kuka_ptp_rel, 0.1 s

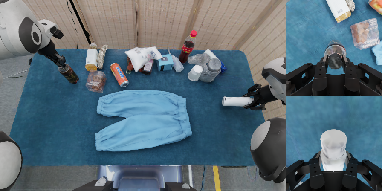R joints -12 32 -26 -106 32 122 -4, 514 -557 86, 1 28 -96, -99 11 2, 46. L joints 8 22 5 -99 -3 121 -6, 641 391 216, 0 -1 -100, -42 -91 1, 28. Camera 229 -20 847, 37 0 -93, 2 -100 0

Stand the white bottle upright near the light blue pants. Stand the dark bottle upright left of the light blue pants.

R: PTP_REL {A1 5.42, A2 -3.54, A3 -2.93, A4 -4.91, A5 -8.47, A6 4.52, A7 8.65}
R: GRIP(6.1)
L: PTP_REL {A1 -0.28, A2 -3.07, A3 0.05, A4 -3.99, A5 0.31, A6 0.85, A7 -0.34}
L: GRIP(0.0)
